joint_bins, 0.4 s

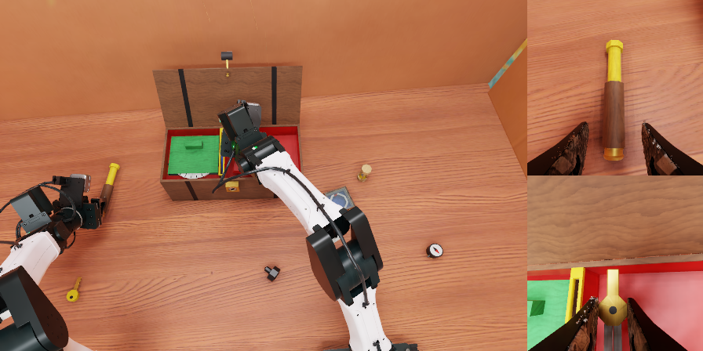R joints 27 127 107 -29 9 32, 537 -6 145, 65 16 -74, -5 -96 -26, 22. L joints 25 108 59 -3 24 28, 433 382 65, 69 -13 -72, -18 -98 0, 49. Camera 62 -36 909, 43 -3 -90, -9 -100 -1

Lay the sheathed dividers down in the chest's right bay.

127 132 128 128 127 128 0 128 128 128 128 128 128 133
